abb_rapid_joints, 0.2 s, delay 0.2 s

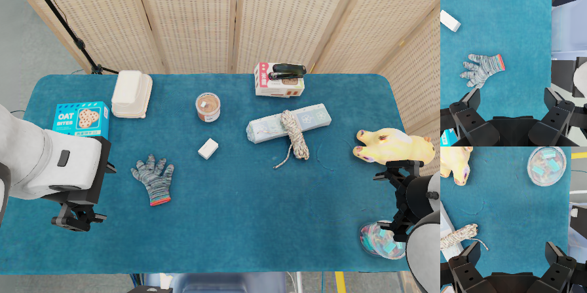R joints -4 -33 -8 -155 -2 129 35, 374 -320 273, 12 3 -99, -99 0 -12, 85. L joints -1 -36 3 -151 -6 113 45, 342 238 302, -4 -12 -99, -100 -6 5, 85. Camera 281 9 759, 36 2 -93, 8 -100 0
T_ROB_R: MoveAbsJ [-4.0,-33.2,-8.1,-155.4,-1.8,128.7,35.0], vmax, fine, tool0;
T_ROB_R: g_MoveTo 84.9;
T_ROB_L: MoveAbsJ [-1.3,-35.8,3.4,-151.0,-5.7,112.7,45.5], vmax, fine, tool0;
T_ROB_L: g_MoveTo 84.9;

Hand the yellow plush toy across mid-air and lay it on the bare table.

T_ROB_R: MoveAbsJ [-4.4,-24.6,-15.0,-154.0,-0.1,139.9,27.5], vmax, fine, tool0;
T_ROB_L: MoveAbsJ [-2.1,-31.7,6.4,-150.1,-10.6,113.3,47.1], vmax, fine, tool0;
